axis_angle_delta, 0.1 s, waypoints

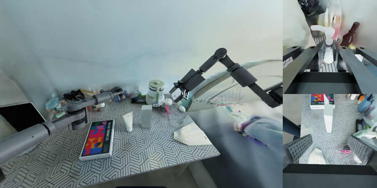R 541 -200 275, -3 57 -82, 100 7 2, 81. L 761 382 99, 41 69 -59, 86 -51 0, 15. Base. Camera 55 0 650, 81 0 -58, 0 -100 0

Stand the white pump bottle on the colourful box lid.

right position: 0.0 -0.1 0.1; rotation: -0.60 0.79 0.09 0.8
left rotation: 0.56 0.74 0.36 0.7; gripper: 0.4
base: 0.0 0.0 0.0
